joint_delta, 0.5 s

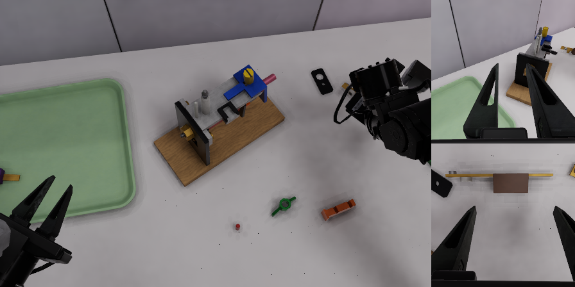R joints 13 112 -81 33 -19 55, 405 -290 65, 44 -26 -86, -70 -70 -15, 74. L joints -2 65 -27 -40 -32 -1, 283 229 256, 82 -57 0, -57 -82 0, 25. Camera 71 47 912, 36 -5 -93, -14 -99 0

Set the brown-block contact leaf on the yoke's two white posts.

R488534537411491483488 L500500500500500500501
